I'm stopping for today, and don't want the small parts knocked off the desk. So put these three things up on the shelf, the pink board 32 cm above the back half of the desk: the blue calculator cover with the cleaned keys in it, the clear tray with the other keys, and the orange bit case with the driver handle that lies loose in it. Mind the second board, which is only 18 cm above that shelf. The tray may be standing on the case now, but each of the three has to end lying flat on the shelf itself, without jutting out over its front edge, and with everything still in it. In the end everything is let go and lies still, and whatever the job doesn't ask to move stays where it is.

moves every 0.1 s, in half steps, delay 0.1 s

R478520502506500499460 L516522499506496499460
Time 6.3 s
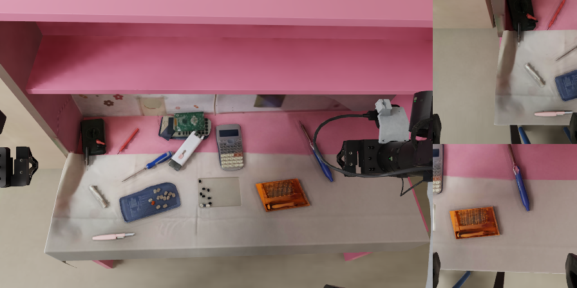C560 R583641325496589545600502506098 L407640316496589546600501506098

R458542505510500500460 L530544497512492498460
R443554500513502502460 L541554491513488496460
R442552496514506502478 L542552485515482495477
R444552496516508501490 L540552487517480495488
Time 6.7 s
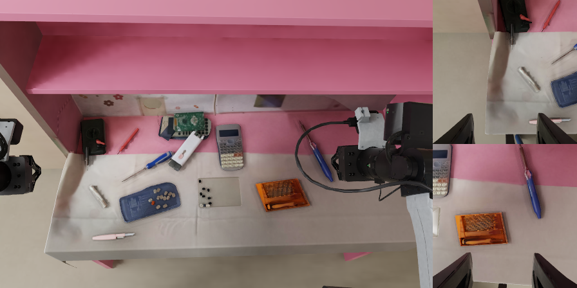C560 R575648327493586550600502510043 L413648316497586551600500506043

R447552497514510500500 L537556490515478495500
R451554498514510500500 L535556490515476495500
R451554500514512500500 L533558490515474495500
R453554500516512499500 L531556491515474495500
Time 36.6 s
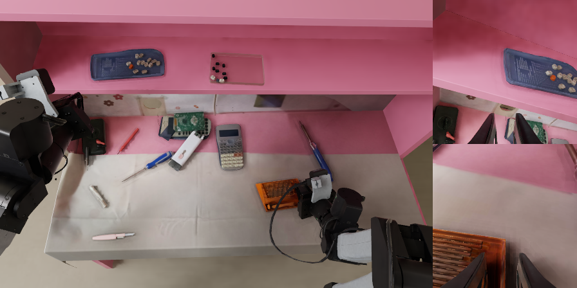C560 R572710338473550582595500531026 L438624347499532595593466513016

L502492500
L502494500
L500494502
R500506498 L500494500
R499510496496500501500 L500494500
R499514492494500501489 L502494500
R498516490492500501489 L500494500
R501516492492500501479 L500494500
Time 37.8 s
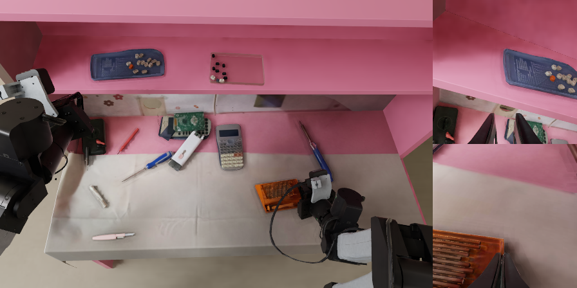C560 R572710338472550582595500532003 L438624347499532595593466513016

R504490497 L502494500
R504468499498502498497 L500494500
R505444503 L500494500
R507422515508504499497 L500494500
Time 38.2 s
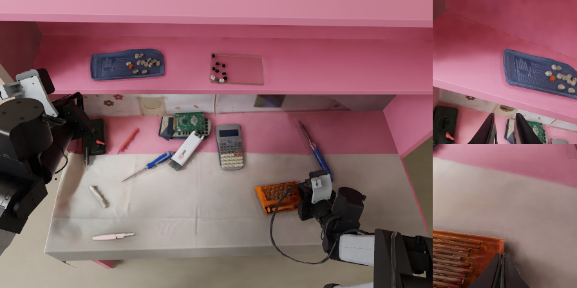C560 R572710336472555579595503532003 L438624347499532595593466513016

R509388531516506497497 L500494500
R514358544522508498497 L502494500
R516336548526508499497 L502494500
R516328546524510500497 L502496500
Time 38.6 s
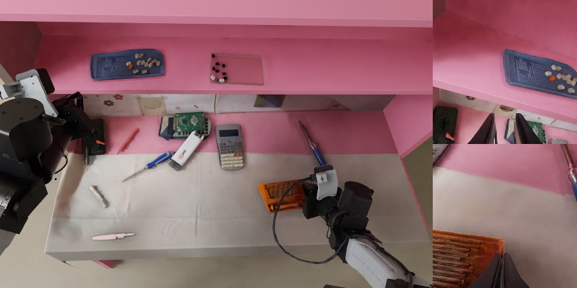C560 R573699335475558578596503529003 L438623347499532595593466513016

R515326540525510502497 L500496500
R515322538525512502497
R514322534523512502497
R516322532523512502497
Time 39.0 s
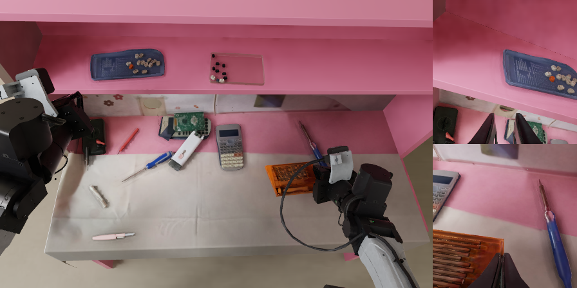C560 R574679339478554581597501526003 L438623347499532595593466513016

R517320529523512502497
R515320526523512502497
R514320524523512502497
R514324522521514502497
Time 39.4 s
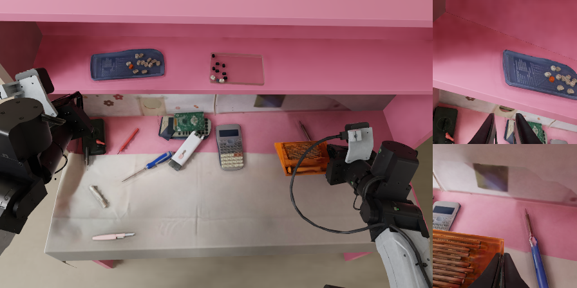C560 R576656342481551584598500522003 L438623347499532595593466513016

R516332522519514503497
R516334520517514503497
R513332518517512503497
R513330516519512503497
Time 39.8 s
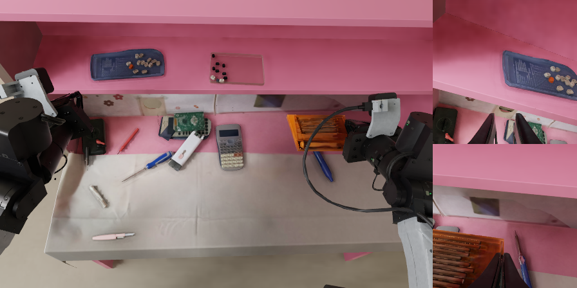C560 R579634346486548587599500516003 L438623347499531595593465513016

R508374511519510503497
R505420503514508502497
R502458498509504503497
R500466498509504503497
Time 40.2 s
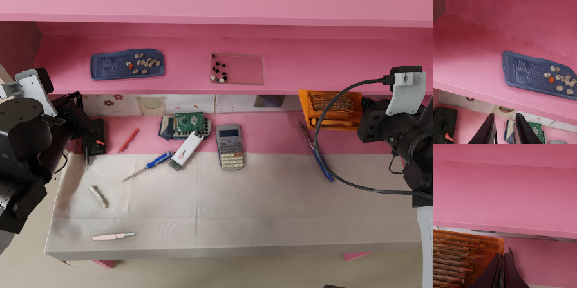C560 R580620348489545589599499513003 L438623347499531595593465513016

R498462498511502502497
R497460496511502502497
R497460496511502502497
R497460496511502502497
R497460496511502502497
R497460496511502502497
R497466496511502502497
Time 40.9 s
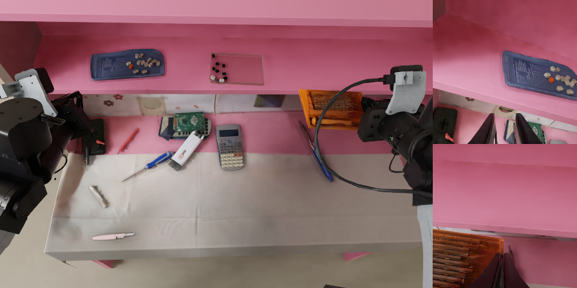C560 R581620348490544589599499512003 L438623347499531595593465513016

R497476496506502501497
R498484498
R498484498
R498488498
